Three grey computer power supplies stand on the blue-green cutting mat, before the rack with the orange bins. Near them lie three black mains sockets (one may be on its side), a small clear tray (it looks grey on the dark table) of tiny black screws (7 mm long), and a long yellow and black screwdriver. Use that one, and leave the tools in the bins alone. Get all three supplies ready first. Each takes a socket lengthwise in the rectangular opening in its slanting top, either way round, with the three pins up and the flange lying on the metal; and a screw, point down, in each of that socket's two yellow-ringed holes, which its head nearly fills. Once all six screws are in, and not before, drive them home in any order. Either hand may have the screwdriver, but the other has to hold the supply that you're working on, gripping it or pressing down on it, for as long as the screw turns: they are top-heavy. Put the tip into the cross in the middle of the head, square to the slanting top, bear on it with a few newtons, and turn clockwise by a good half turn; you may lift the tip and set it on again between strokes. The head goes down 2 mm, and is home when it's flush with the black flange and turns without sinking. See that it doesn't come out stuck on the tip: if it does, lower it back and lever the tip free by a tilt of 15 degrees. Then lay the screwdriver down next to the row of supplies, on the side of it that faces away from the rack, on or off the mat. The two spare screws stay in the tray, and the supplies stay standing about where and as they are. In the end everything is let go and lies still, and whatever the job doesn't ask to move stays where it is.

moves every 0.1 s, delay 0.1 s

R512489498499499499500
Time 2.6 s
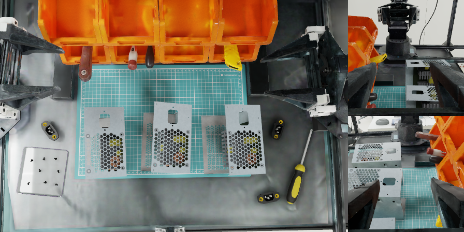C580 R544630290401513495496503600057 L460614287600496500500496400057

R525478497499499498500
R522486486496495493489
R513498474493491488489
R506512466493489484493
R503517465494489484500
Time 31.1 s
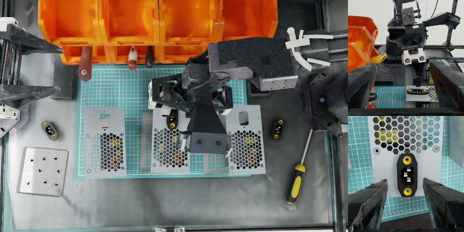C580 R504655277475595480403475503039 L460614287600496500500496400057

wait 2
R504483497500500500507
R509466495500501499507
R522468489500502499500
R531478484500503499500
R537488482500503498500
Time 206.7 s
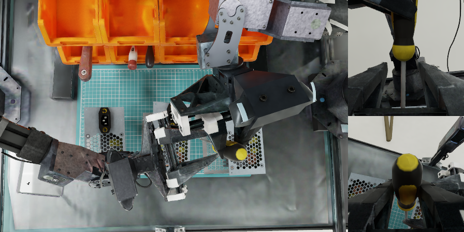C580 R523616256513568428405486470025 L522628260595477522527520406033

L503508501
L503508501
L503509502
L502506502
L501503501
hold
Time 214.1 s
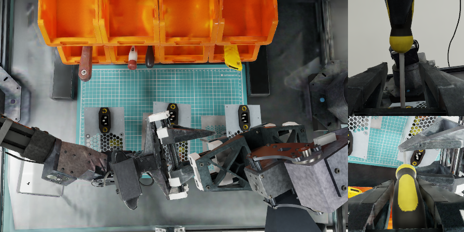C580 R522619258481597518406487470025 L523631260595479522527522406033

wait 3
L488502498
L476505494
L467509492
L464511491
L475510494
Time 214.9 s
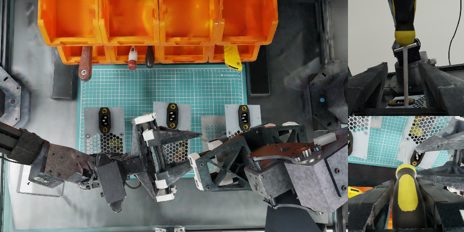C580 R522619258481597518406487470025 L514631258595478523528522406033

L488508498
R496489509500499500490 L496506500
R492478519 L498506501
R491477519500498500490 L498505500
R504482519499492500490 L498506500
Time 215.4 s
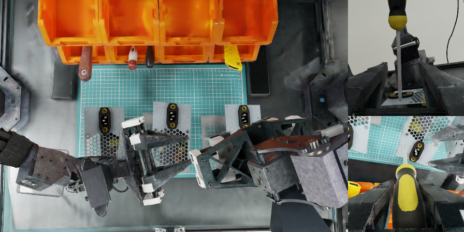C580 R521614260481597517406487468025 L511632258595478523527522406033

R521485515499485499490 L499504501
R519488510499488500490 L499503500
R523493508499488500490 L502487501500498499467
R528500507499486499490 L505472502500496499467
R527499506499486500490 L506468502499496499480
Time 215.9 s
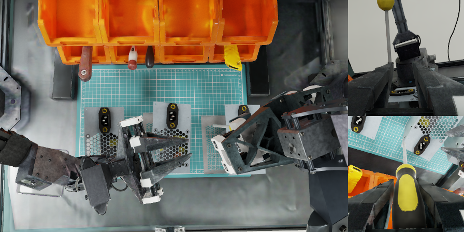C580 R530610265479597512414488450025 L511630259595479525530523407001

R530501506499485500490 L512467506497490499500
R534506505500483499490 L518470509497485500500
R527506503500486499490 L516477507497487500500
R529508503499485500490 L516488506496487503500
R532512504499483500490 L517492506495485505500
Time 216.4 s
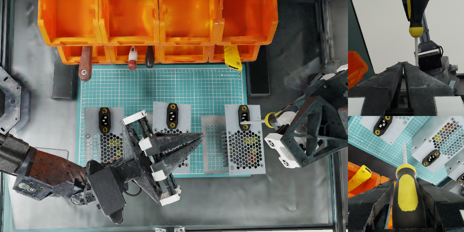C580 R542610267477597507426487434025 L515619263589480540544519412000

R528511503499485500490 L515495504496487505500
R525519502500484499490 L515497502494487507500
R524527503500482499490 L516499501493486509500
R516522502500487499490 L512500499494490507500
R496524500500494499490 L511503496493492509500
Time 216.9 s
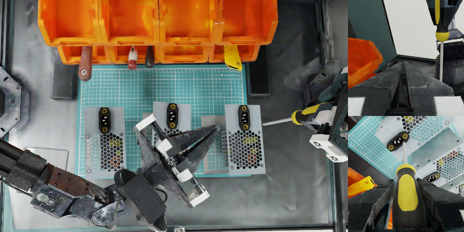C580 R556617269474597499446485417025 L521616266579494561561517423000

R479530499501497498490 L512506494491491512500
R479525500 L510504495493494509500
R487516502 L510509491491496510500
R494508501 L512513488489497514500
R496506500 L514519483487498517500
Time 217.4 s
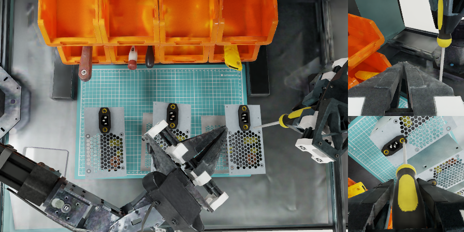C580 R551623269474597499448485416025 L524620265571516569566519427000

R496506501 L514522480486500517500
R496506501 L514527479486503517500
R497504501 L515532480485505516500
R498503501 L516536485486506514500
L516537492486505512500
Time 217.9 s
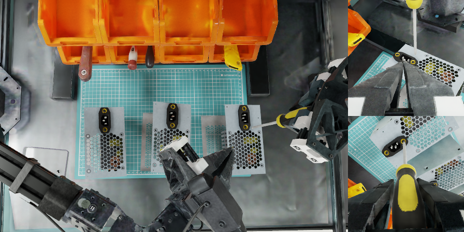C580 R551624269475597499448486416025 L528632257565545561559520422000

L516533497488504509500
L518532500490504507500
L519529502492504505500
L518526502493503504500
L515518503494502502500
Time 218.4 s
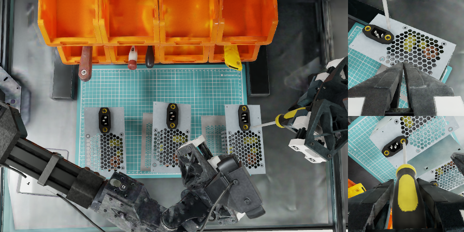C580 R550625269476597499448486416025 L534649255559565548552514416000

L515512504497502500500
L515508505
L515506506
L513505506
L512502506
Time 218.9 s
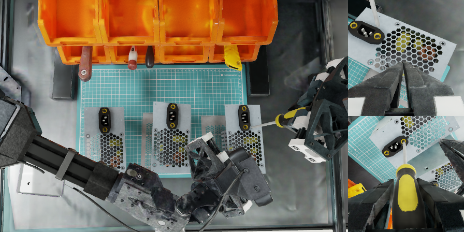C580 R550625269476597499448486416025 L537655257559567546552513415000

L512501504
L512501505
L512502506
L510500505
L508498503
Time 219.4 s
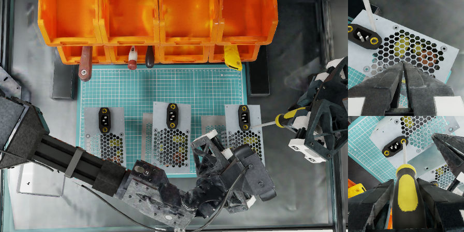C580 R550625269476597499448486416025 L539658258559567546552513415000

L507495502
L507495502
L507495501
L506495501
L505496502
L503497502
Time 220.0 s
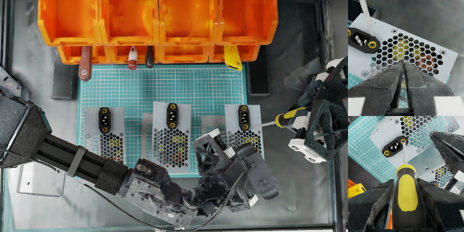C580 R550625269476597499448486416025 L541657258560566545551512415000

L502499502
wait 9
R499501498 L499504499
R498503499 L499507500
R498505498 L498509501
R497506498 L497512501
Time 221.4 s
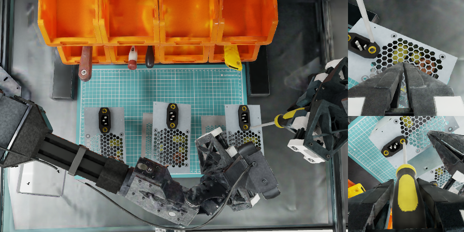C580 R550625269476597499448486416025 L541657259561565545550512414000

R498505498 L497510501
R498504500 L497509501
R499505501 L496510501
R499504501 L496509501
R500502500 L497506500
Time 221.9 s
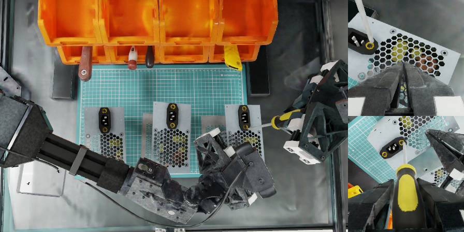C580 R549627269476597499448486416025 L541660259561565545550512414000

L497503500
L497503500
L497503500
L497503500
L497503500
L497503500
L497503500
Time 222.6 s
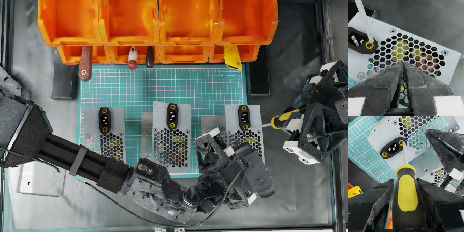C580 R549627269476597499448486416025 L541661259561565545550512415000

L497503500
R499501502 L497502500
R499502504 L497502500
R499502505 L497503499
R499502504 L497503500
R500501502 L497503499
R500500501 L497502499
R500500500 L497504499
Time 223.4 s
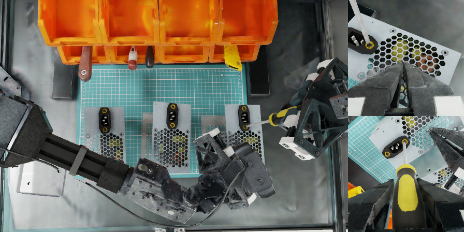C580 R549628270476597500448487416025 L541661259561565545550512415000

R500501500 L497502500
L497502501
L497503501
L497503499
L497503499
L497503500
L497503499
L497503499
L498503500
L498503500
R499500500 L497503499
R500501500 L497503499
L497503499
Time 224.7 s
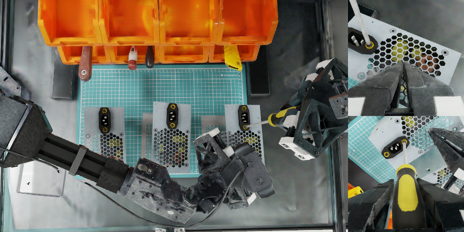C580 R548629270476597499448486416025 L541661259561565545550512414000

R500502500 L498503500
R500503500 L498503499
R500503500 L498503499
R500502500 L498503500
R500502500 L498502499
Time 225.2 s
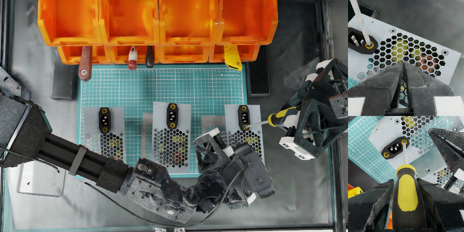C580 R549629270475597499448486416025 L541661259561565545550512414000

R500502500 L498502499
R500503500 L498503499
R500502500 L498502499
R500502500 L498502499
R500502500 L498502500
R500502500 L498502499
R500502500497512500490 L498502499
R500502500494523500490 L498502500
R499501500492530500490 L498502500
R499501500492531499490 L498502499
R499501500492531499490 L498502500
R499501500492532499490 L498502499
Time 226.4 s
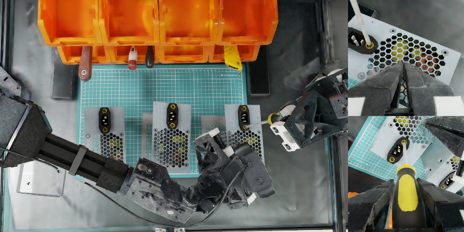C580 R549629271475597499418478447025 L541661259561565545550512414000

R499501500492532499490 L498502499
R498501500492532499490 L498502500
R498501500492531500490 L498502499
R499501500492531499490 L498502499
R498501500492532499490 L498502499
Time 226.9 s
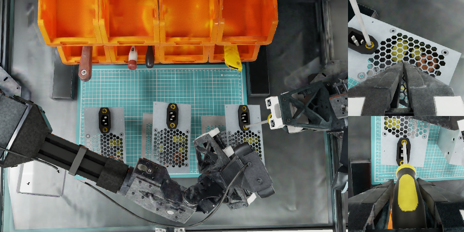C580 R549629272475597499404475491025 L541661259561565545550512414000

R499501500491532499490 L498502499
R498501500491532499490 L498502500
R498501500491532499490 L498502499
R498501500492532499490 L498502499
R499501500492532500490 L498502500
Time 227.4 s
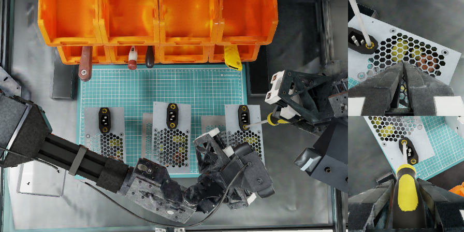C580 R550630273475597499414478547025 L541661259561565545550512414000

R499501500492532500490 L498502499
R498502500492532499490 L498502499
R498501500492531500490 L498502499
R498501500492531499490 L498503499
R498501500492532499490 L498502499
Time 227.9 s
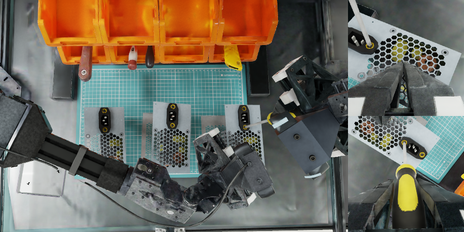C580 R551630273475597499448487585025 L541661259561565545550512414000

R499501500492532499490 L498502499
R498501501492532500490 L498502499
R498501501492532500490 L498502499
R499501501492532500490 L498502500
R499501500491532500490 L498502499
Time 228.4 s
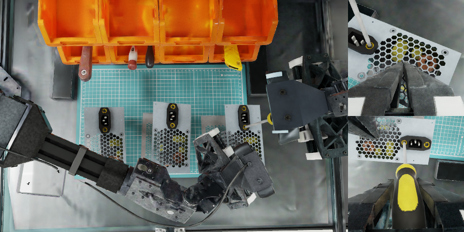C580 R551630272475597499497500600025 L541661259561565545550512414000

R498501500491532500490 L498502499
R499501501492531500490 L498502499
R499501501492531500490 L498502500
R499501500492532500490 L498501500
R499501500492532500490 L498502499
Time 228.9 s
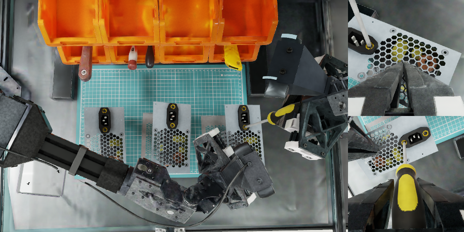C580 R552630271475597499546513588025 L541661259561565545550512414000

R499501500492531500490 L498502499
R499501500492531500490 L498502499
R499501500492531500490 L498502499
R499501500492532500490 L498502500
R499501500492532500490 L498502499
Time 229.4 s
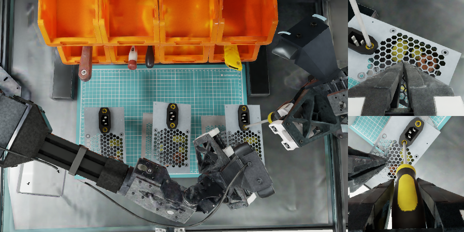C580 R552630270475597499582522552025 L541661259561565545550512414000

R499501500492531500490 L498502499
R499501500492531500490 L498502500
R499501500493531500490 L498502499
R499501500492531500490 L498502500
R499501500496519500490 L498502499
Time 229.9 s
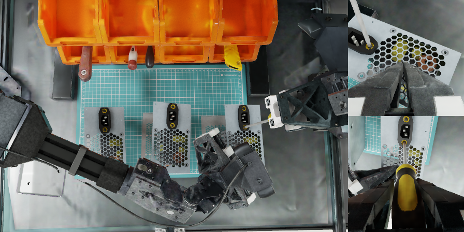C580 R552630270475597498597525508025 L541661259561565545550512414000

R499502501499508500490 L498502499
L498502499
L498502499
L498502499
L498502499
L498502499
L498502499
R500497501 L498502499
R501493501 L498502499
R503488501 L498502500
R503483501 L498502499
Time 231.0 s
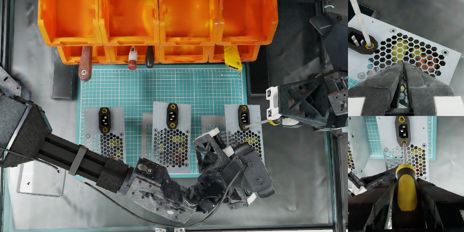C580 R552630270476597499597524495025 L541661259561565545550512414000

R501484500 L498502499
R499488499 L498502499
R498491499 L498502499
R498492499 L498502499
R498492499 L498502499
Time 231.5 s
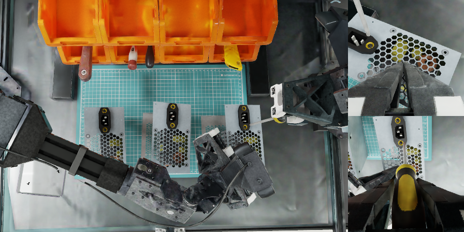C580 R553628270477597499597522495025 L541661259561565545550512414000

R498492499 L498502500
R498493499 L498502500
R499496499 L498502499
R500498500 L498502500
L498503500
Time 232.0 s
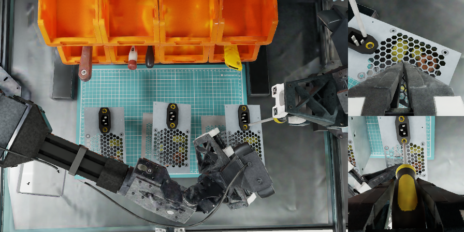C580 R553626270476597500597524495025 L541661259561565545550512414000

L498502500
L498502499
L498502500
R500500500505479500490 L498502499
R500500500511458500490 L498502499
R499500500514446500490 L498502499
R499500500514443500490 L498502500
R499500500515443500490 L498502499
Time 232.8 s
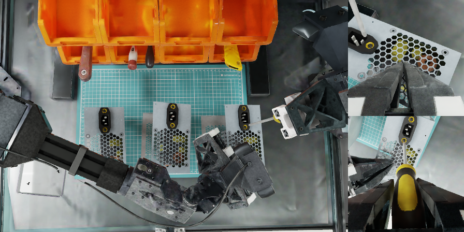C580 R553626271475597499581521555025 L541661259561565545550512414000

R500500499514444500490 L498502500
R499500499514444500490 L498502500
R499500499515443500490 L498502499
R499500499515443500490 L498502499
R499501498515443500490 L498502499
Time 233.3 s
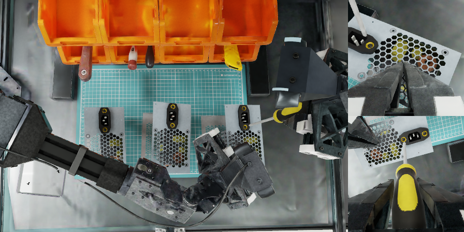C580 R553626272475597499504502600025 L541661259561565545550512414000

R499501498514443500490 L498502499
R499501498514443499490 L498503500
R499502498514443499490 L498503499
R500501498514443500490 L498502499
R500501498514444500490 L498502500
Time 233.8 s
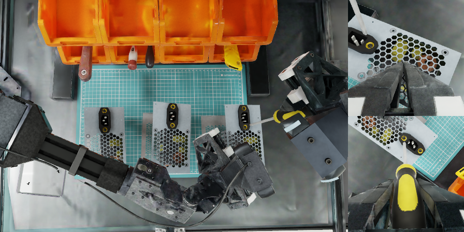C580 R551625273475597499423481561025 L541661259561565545550512414000

R500501498514444500490 L498503500
R500501498514443500490 L498502500
R501501498514443499490 L498502499
R501502498514444499490 L498502500
R501502498514444499490 L498502500
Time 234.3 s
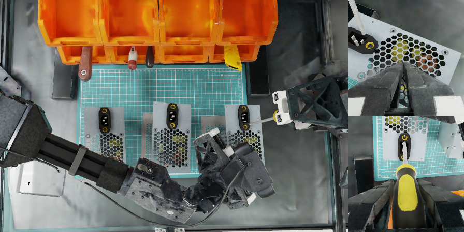C580 R550625272475597500405475480025 L541661259561565545550512414000

R501502498514443499490 L498502499
R502502498514443499490 L498502500
R500502505507469499490 L498502499
R499503512501494499490 L498502499
R498504515498508499490 L498502500
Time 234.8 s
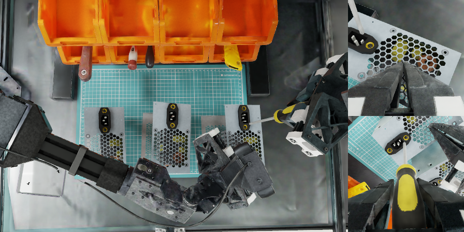C580 R549625272474597500444485419025 L541661259561565545550512414000

R499505514497508499490 L498502499
R500506510498506498490 L498502499
R500507509498505498490 L498502499
R501508508498504498490 L498502500
R501508507498504498490 L498502499
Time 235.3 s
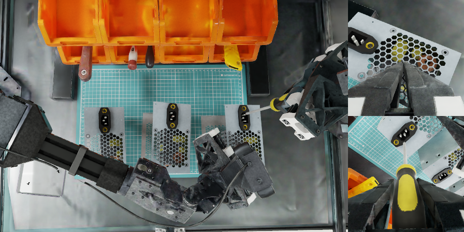C580 R548625277474597500437483424025 L541661259561565545550512414000

R501508507499502498490 L498502499
R501509506 L498502500
R501508504 L498502499
R502508502 L498502499
R502507501 L498502499
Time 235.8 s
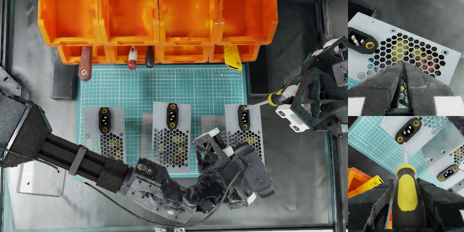C580 R548626279474597500436483425025 L541661259561565545550512414000

R502507501 L498502499
R502506501 L498502499
R502506501 L498502500
R502504500 L498502499
R501502500 L498502499
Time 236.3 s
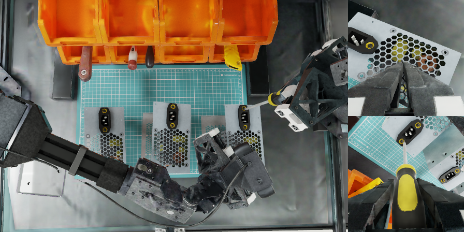C580 R548627279475597500436483425025 L541661259561565545550512414000

L498502499
L498502499
R500502502 L498502500
R500503503 L498502499
R500502503 L498502500
R500502503 L498502499
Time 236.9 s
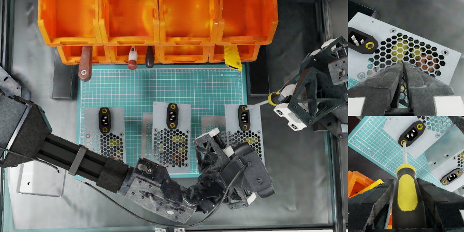C580 R549628280476597500436484425025 L541661259561565545550512414000

L498502500
R499501501 L498502499
L498502500
R499500500 L498502499
L498502500
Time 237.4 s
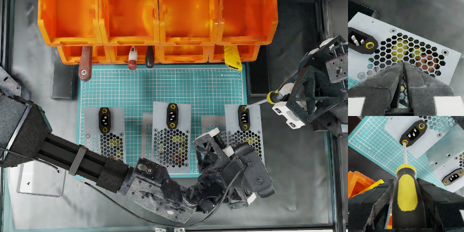C580 R548629281476597499436484425025 L541661259561565545550512414000

L498502500
L498502499
L498502499
L498502499
L498502499
L498502499
L498502499
L498502500
R500501500 L498502500
R499501500 L498502499
R500503500 L498502499
R500503500 L498502499
R500503500 L498502499
R501504500 L498502499
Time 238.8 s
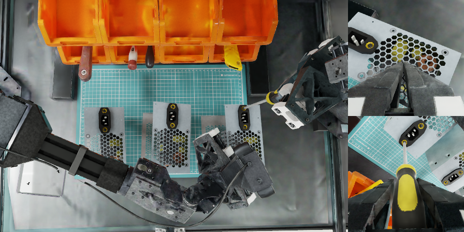C580 R548629281475597499436483425025 L541661259561565545550512415000

R500503500 L498503500
R500503499 L498502499
R500503500 L498502499
R500503500 L498502500
R500503500 L498502499
R500502500 L498502499
R500502500 L498502500
R500502500 L498502500
R500502499 L498502500
R500502500 L498502499
R500502500 L498502500
L498502499
R500501500497512499490 L498502499
R500501500494524499490 L498503499
R500502500492531499490 L498502500
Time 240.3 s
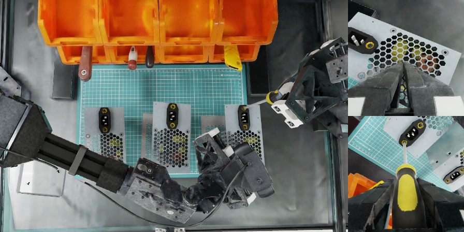C580 R548629281475597499427480435025 L541661259561565545550512415000

R499502500492531499490 L498502499
R499502500492531499490 L498502499
R499502500492532499490 L498502499
R499501500491532499490 L498502499
R499501500492532499490 L498502499
